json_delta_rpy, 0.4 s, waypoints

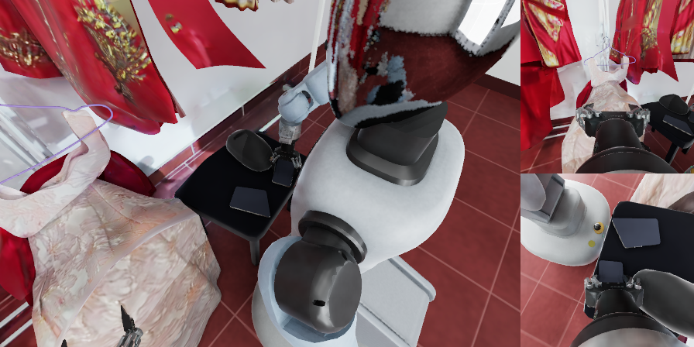R 274 -235 433, -6 19 -98, 95 30 0, 75. L 304 444 713, 89 -37 -26, -39 -92 -1, 104. Camera -5 327 1297, 33 -48 -81, -83 -56 -1

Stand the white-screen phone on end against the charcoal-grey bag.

{"right": {"position": {"x": 1.6, "y": 2.9, "z": 32.2}, "grip": 0.32}, "left": {"position": {"x": 0.6, "y": 0.3, "z": 1.7}, "rotation": {"roll": -0.1, "pitch": -0.3, "yaw": 0.1}}}
